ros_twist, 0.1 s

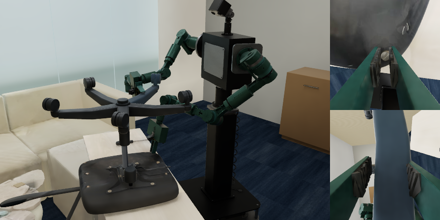R 515 179 436, 1 100 -8, -10 -8 -99, 40. L 441 99 80, 24 4 -97, 14 -99 0, 12. Camera 939 1681 928, -32 -88 -34, -94 34 0

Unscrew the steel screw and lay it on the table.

right_twist: {linear: {x: 0.000, y: 0.000, z: 0.000}, angular: {x: 0.00, y: 0.00, z: 0.00}}
right_gripper: {position: 0.000}
left_twist: {linear: {x: 0.006, y: 0.003, z: 0.024}, angular: {x: 0.00, y: 0.00, z: 0.00}}
left_gripper: {position: 0.000}
